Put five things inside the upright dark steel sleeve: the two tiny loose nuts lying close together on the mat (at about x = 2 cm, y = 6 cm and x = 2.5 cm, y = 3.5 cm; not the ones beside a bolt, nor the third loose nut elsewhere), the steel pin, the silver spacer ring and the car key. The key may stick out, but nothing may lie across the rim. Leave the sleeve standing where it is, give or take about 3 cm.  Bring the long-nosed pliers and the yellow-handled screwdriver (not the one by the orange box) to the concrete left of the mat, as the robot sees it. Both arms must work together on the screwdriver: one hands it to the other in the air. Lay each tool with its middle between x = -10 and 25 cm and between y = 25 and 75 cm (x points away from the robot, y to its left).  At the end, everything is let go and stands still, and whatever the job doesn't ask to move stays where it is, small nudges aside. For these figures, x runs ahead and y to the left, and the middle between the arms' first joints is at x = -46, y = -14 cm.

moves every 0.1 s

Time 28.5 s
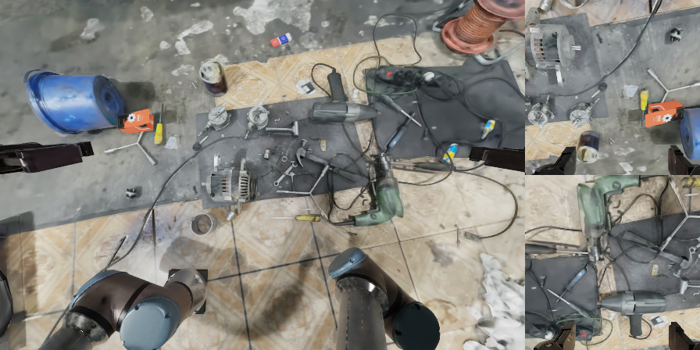C577 R605581277499588548400498501087 L415576277500586551400501499087

L503506503498500500460
L507513506495500500460
L516531515489500500460
L525547523483500500490
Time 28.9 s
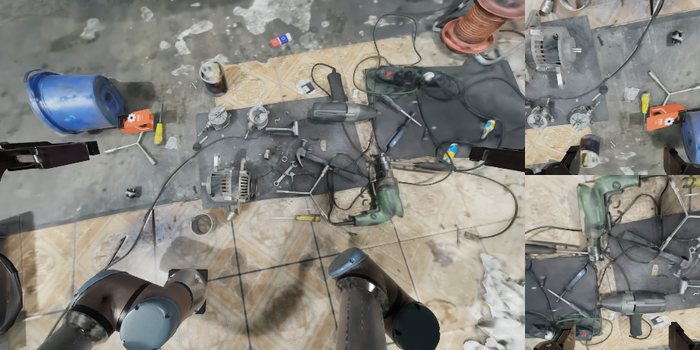C577 R605581277499588548400498501087 L417579278500588548400501499073

L533562531477500500460
L538571536473500500460
L542578538471500500465
L543581539470500500470
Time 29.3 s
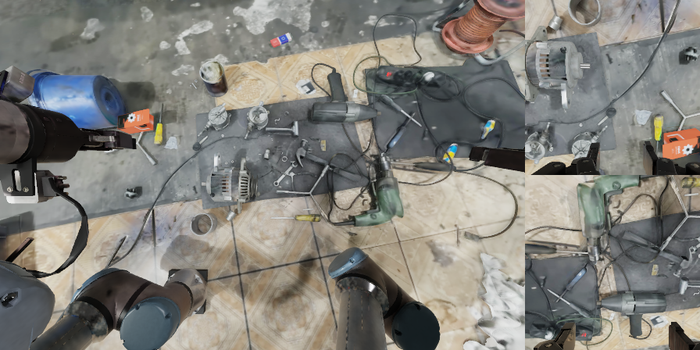C577 R605581277499588548400498501087 L425595286500596529400500499039

L544583540470500500473
L545583540469500500483
L545583541469500500495
L545584541469500500500
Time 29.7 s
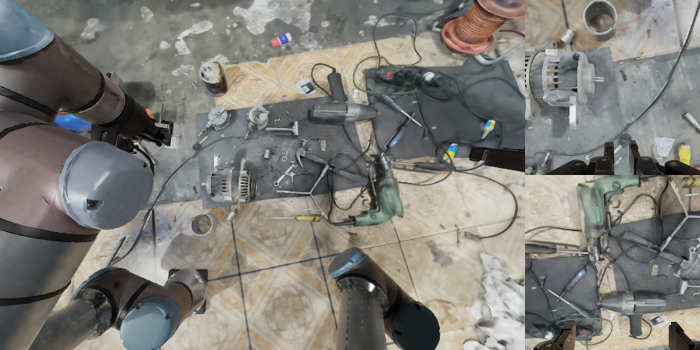C577 R605581277499588548400498501087 L435613295500600506400500500017

L545584541469500500500
L545584541469500499500
L544584540469500499500
L544584539469500499500
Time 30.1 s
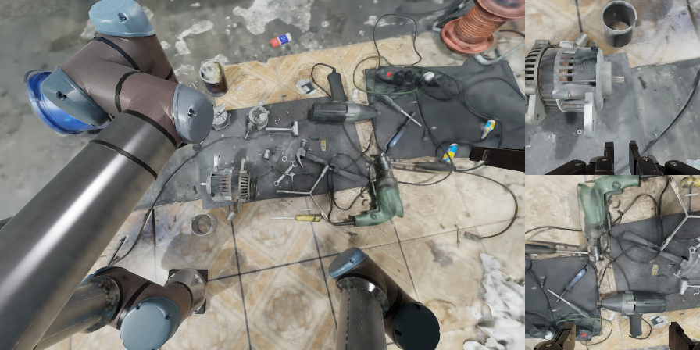C577 R605581277499588548400498501087 L447635306500597477400500500017

L541584531472500500500
L538585523475500500500
L531583508480500500500
L526582496484500500500
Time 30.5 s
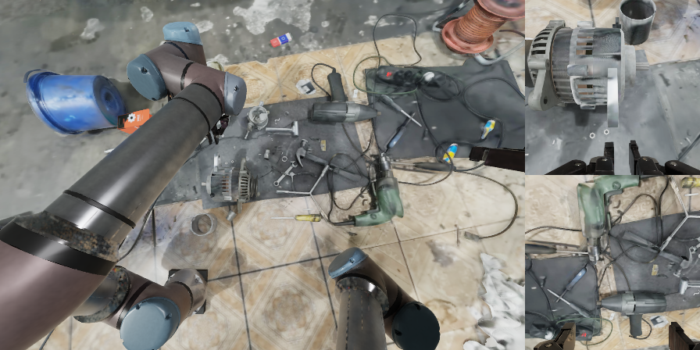C577 R605581277499588548400498501087 L456655312500590457400500500017

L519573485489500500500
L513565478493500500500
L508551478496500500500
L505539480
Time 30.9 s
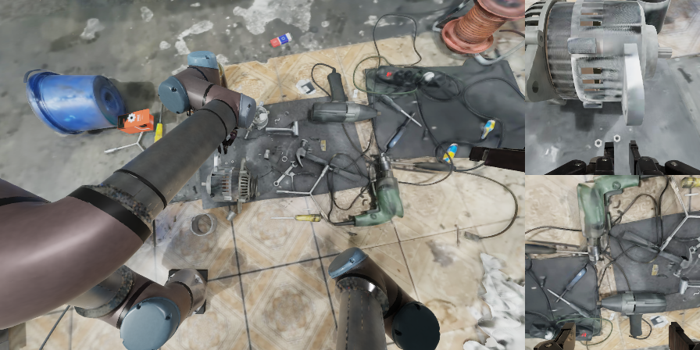C577 R605581277499588548400498501087 L460671308500587451400500500017

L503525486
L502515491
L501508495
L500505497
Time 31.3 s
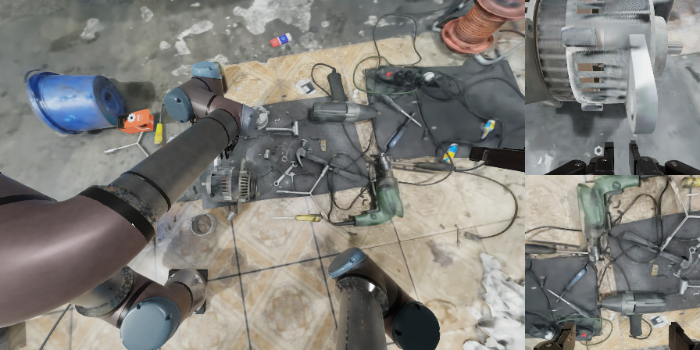C577 R605581277499588548400498501087 L460675305500587450400500500017

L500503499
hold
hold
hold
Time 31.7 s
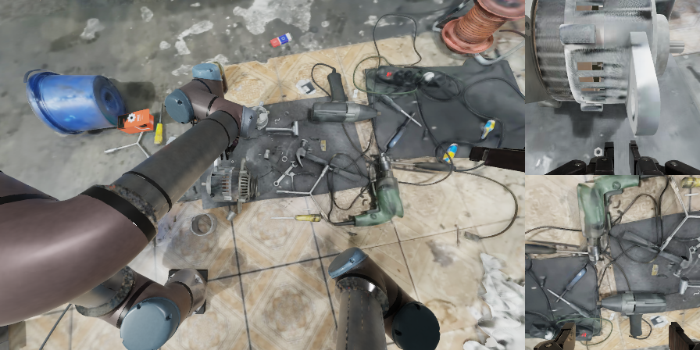C577 R605581277499588548400498501087 L460676305500587450400500500017

hold
L500498501
L500498501
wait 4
L506502500
L513505501
L519511499
L524516497
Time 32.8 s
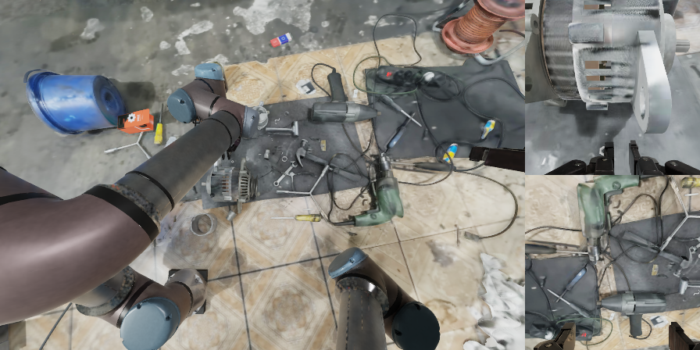C577 R605581277499588548400498501087 L463677305500587450400500500017

L520519494
L514519491
L508518490
L505516491
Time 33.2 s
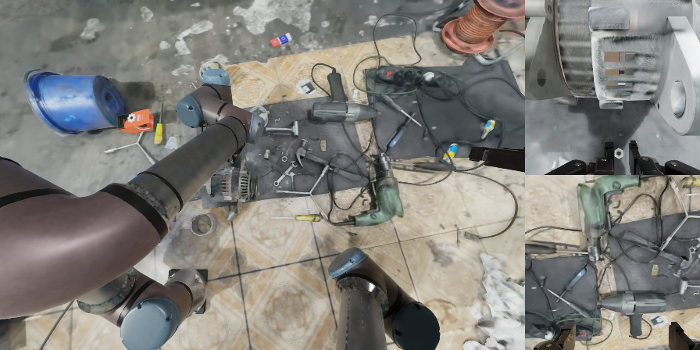C577 R605581277499588548400498501087 L466681304500587450400500500017

L503512493
L502508495
L501505497
L501503498
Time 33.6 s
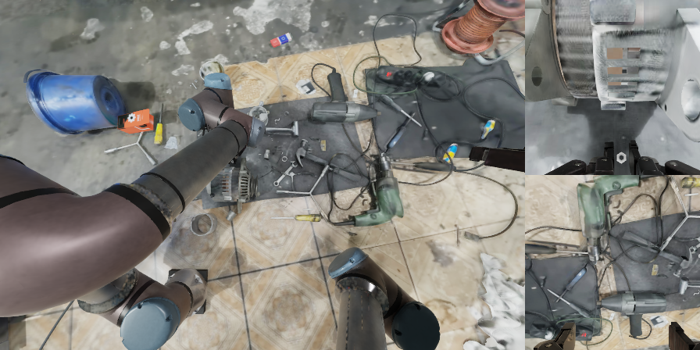C577 R605581277499588548400498501087 L467683303500587450400500500017

L500502498
hold
hold
hold
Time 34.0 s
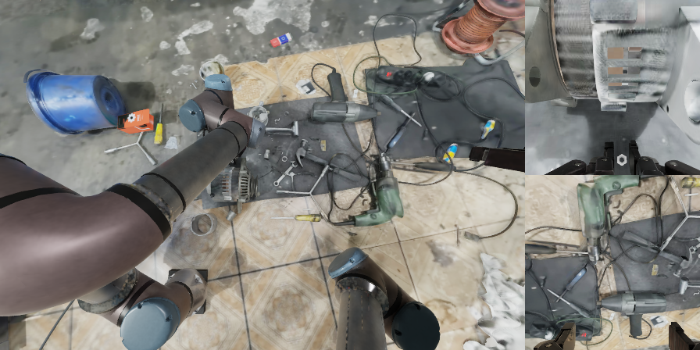C577 R605581277499588548400498501087 L467683302500587450400500500017

hold
hold
L500499501500500500483
L500499501500500500483
L500499500500500500483
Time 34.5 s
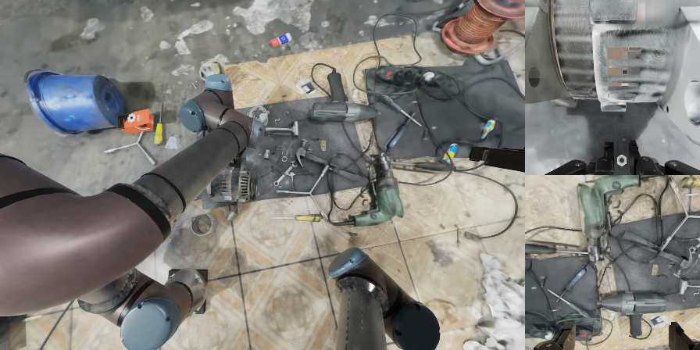C577 R605581277499588548400498501087 L467683302500587450400500500014

hold
L500500501500500500489
L500500501500500500492
L500500501500500500492
L500500500500500500492
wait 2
L499493505
L499485510
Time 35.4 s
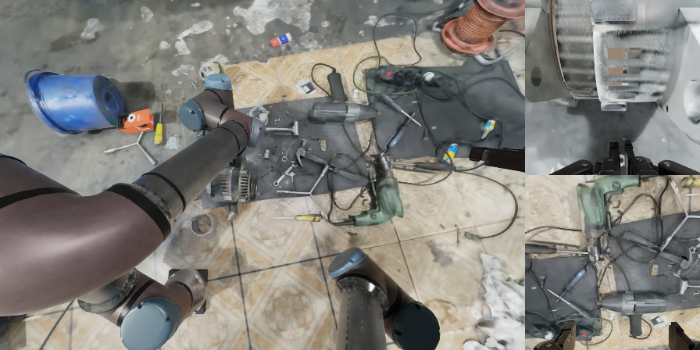C577 R605581277499588548400498501087 L467683302500587450400500500008

L497465523
L496446535
L494432534502500500492
L492422530503500500492
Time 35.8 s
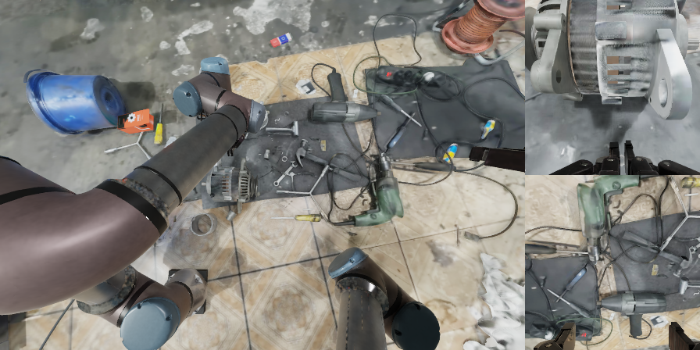C577 R605581277499588548400498501087 L466672309500587450400500500008

L489420508506500500492
L486421489508500500492
L483426462511500500492
L480430441514500500492
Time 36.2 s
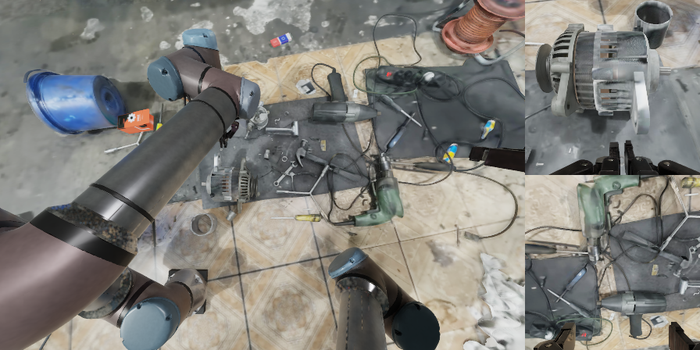C577 R605581277499588548400498501087 L463653308500589455400500499008

L479439425516500500492
L478446416517500500492
L477459411518500500492
L477471408518500500492
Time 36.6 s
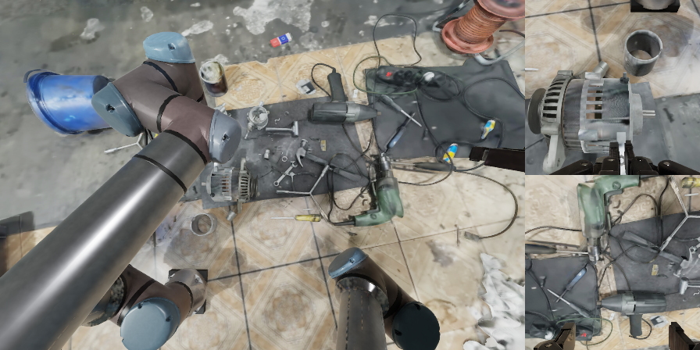C577 R605581277499588548400498501087 L459641292500594466400500500008

L476488405518500500492
L476502404518500500492
L475518403518500500492
L475530402519500500492
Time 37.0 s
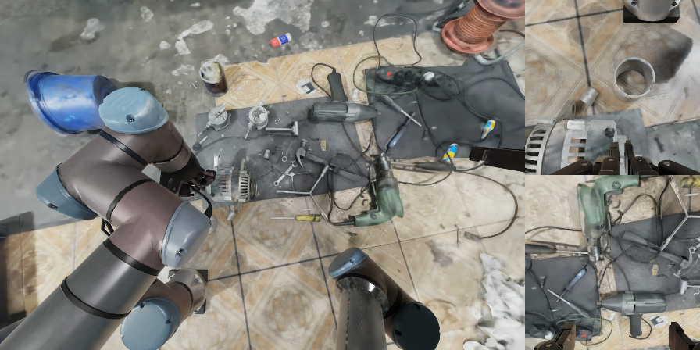C577 R605581277499588548400498501087 L452638266500598483400500500008

L477542409518500500492
L478551417516500500492
L483557437513500500492
L487560455509500500492
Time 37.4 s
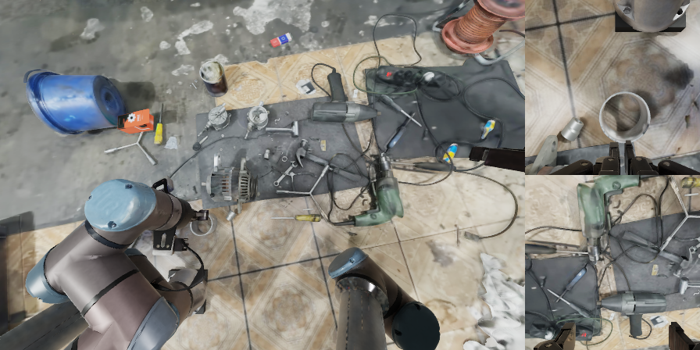C577 R605581277499588548400498501087 L447649245500600496400500500008

L492552473506500500492
L495543485503500500492
L498528493
L499517497
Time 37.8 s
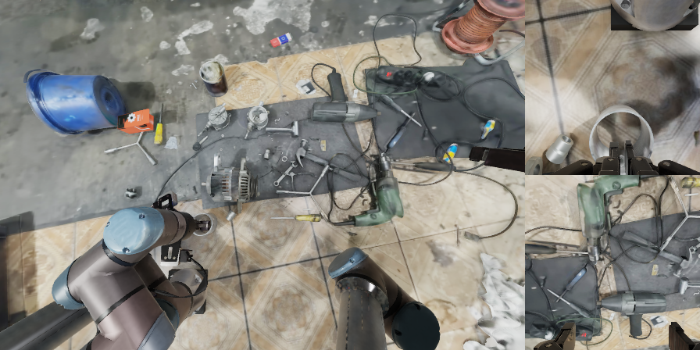C577 R605581277499588548400498501087 L445659240500600499400500500008

L500509498
L500505499
L500503499
hold
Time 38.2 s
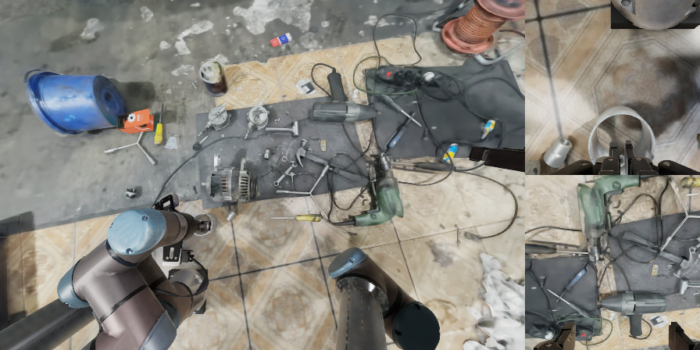C577 R605581277499588548400498501087 L445661240500600500400500500008

hold
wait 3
L499506501
L499513501
L499526501
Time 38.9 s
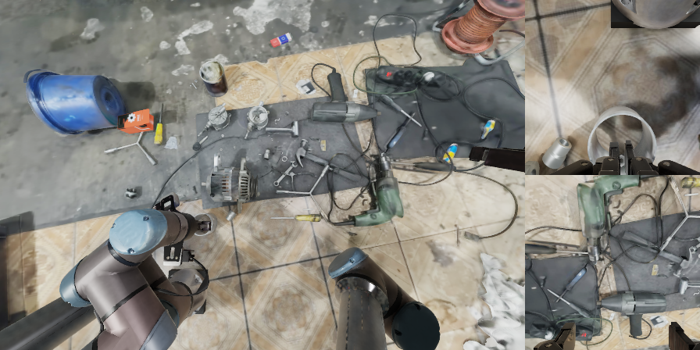C577 R605581277499588548400498501087 L445663240500600500400500500008

L499536500
L499539500
L498539500
L498532499
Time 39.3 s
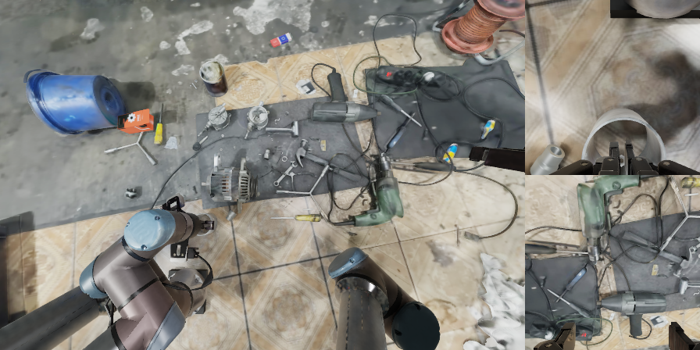C577 R605581277499588548400498501087 L445671240500600500400500500008

L499525499
L499517499
L499510500
L500505500
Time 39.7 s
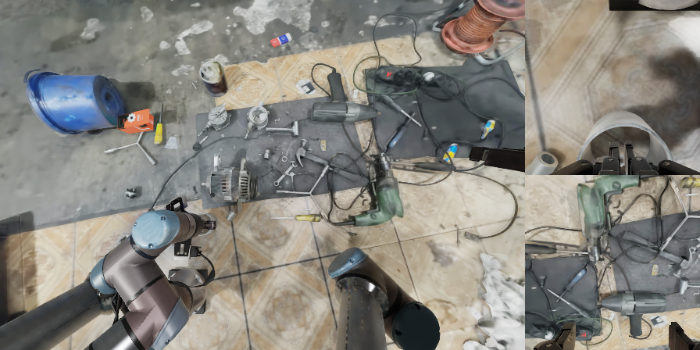C577 R605581277499588548400498501087 L445676240500600500400500500008

L500503500
hold
hold
hold
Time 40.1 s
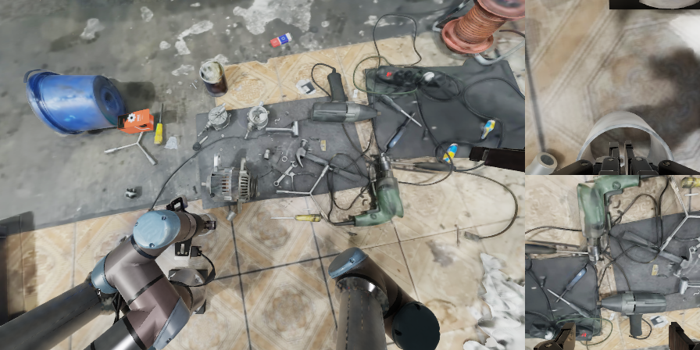C577 R605581277499588548400498501087 L445677240500600500400500500008

hold
hold
hold
L500500500500500500514
L500499500500500500509
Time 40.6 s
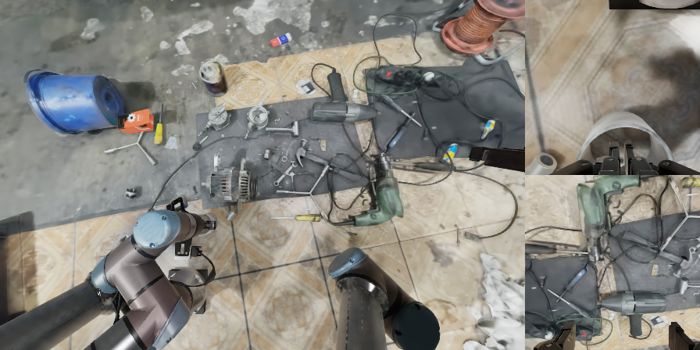C577 R605581277499588548400498501087 L445677240500600500400500500008

L500499500500500500509
L500500500500500500509
L500491500500500500508
L500483500
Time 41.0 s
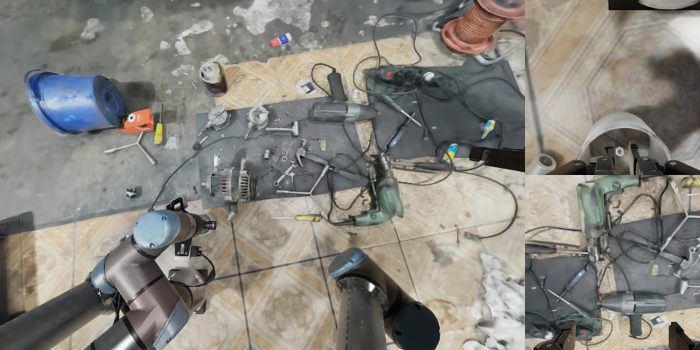C577 R605581277499588548400498501087 L445676240500600499400500500017

L501462504
L501445507
L503434518498500500500
L504428527495500500500
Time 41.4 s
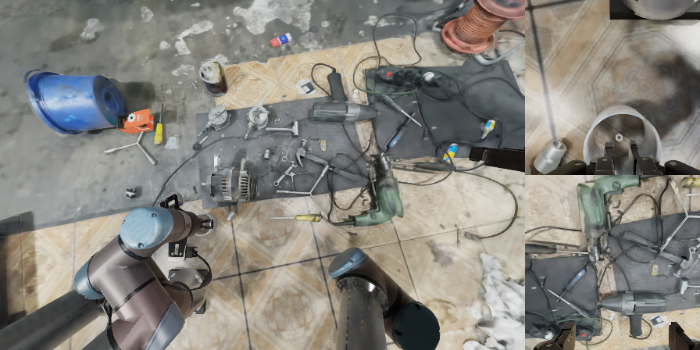C577 R605581277499588548400498501087 L445665242500600499400500500017

L507433544492500499500
L509439558489500499500
L512449574486500499500
L513458585484500499500
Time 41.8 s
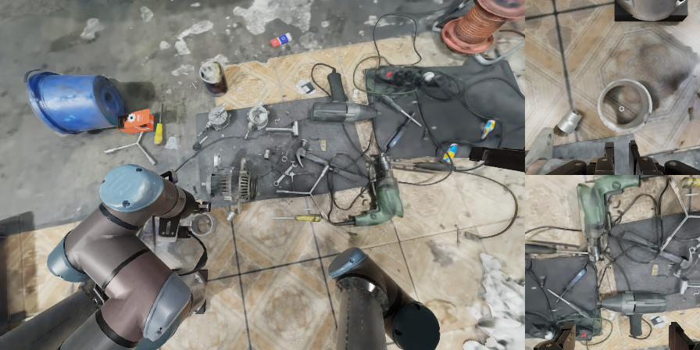C577 R605581277499588548400498501087 L448650254500600491400500500017

L515469593483500500500
L515477597483500500500
L515488599482500500500
L515496599482500499500
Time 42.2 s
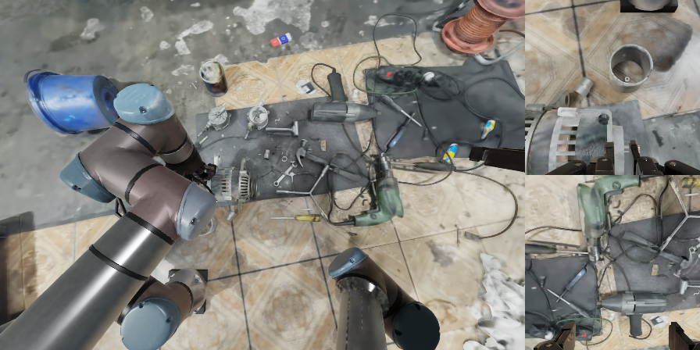C577 R605581277499588548400498501087 L452643277499597476400499500017

L515507600482500499500
L515515600482500499500
L515525593483500499500
L515532587483500500500
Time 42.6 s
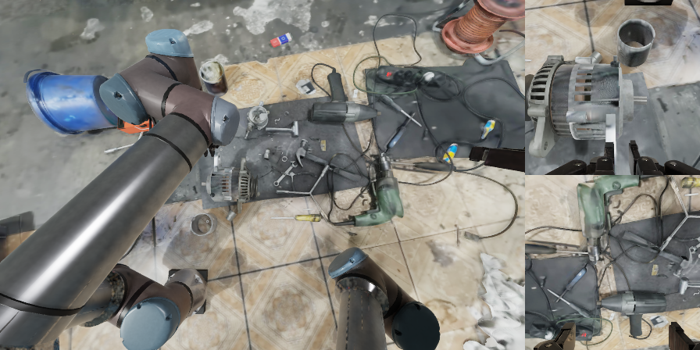C577 R605581277499588548400498501087 L455645300500593462400500500017

L513542566485500500500
L512550548487500500500
L510560520491500500500
L509567498494500500500
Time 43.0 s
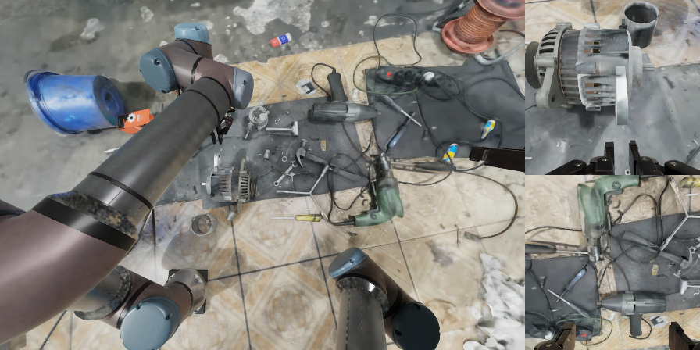C577 R605581277499588548400498501087 L458657313500588452400500500017

L507565483496500500500
L506562473
L505550474
L504539478
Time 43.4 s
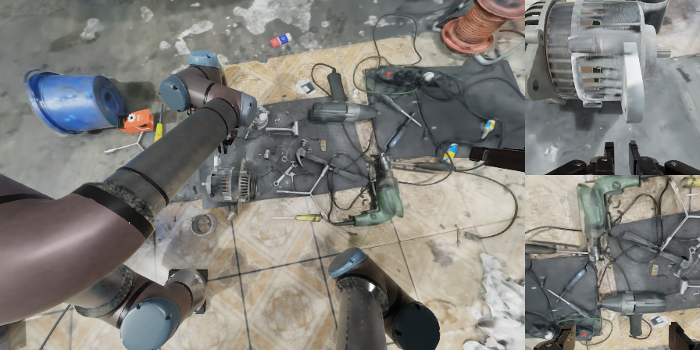C577 R605581277499588548400498501087 L460671308500587450400500500017

L503525485
L502515491
L501509495
L501505497
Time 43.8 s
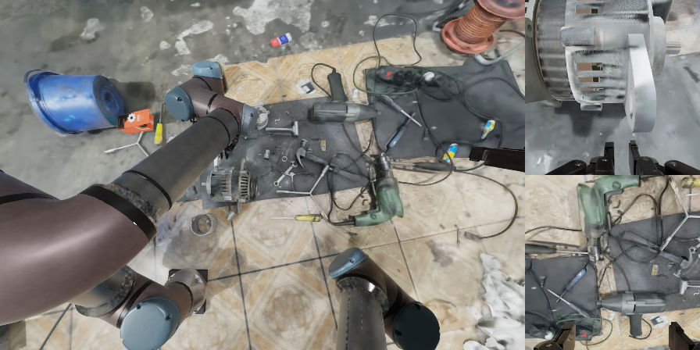C577 R605581277499588548400498501087 L460675306500587450400500500017

L501503498
L501502499
hold
hold
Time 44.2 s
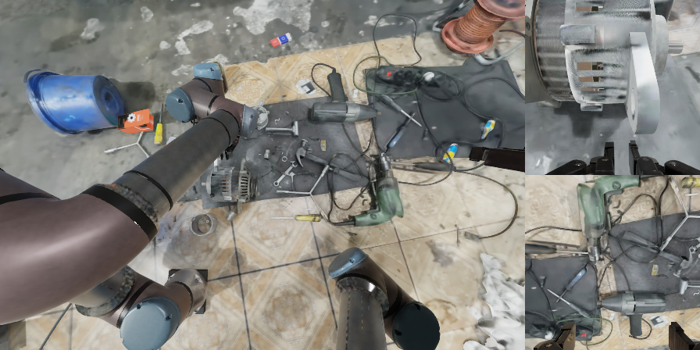C577 R605581277499588548400498501087 L460676305500586450400500500017

hold
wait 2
L499492505500500500511
L499485510500500500511
L501467519501499500511
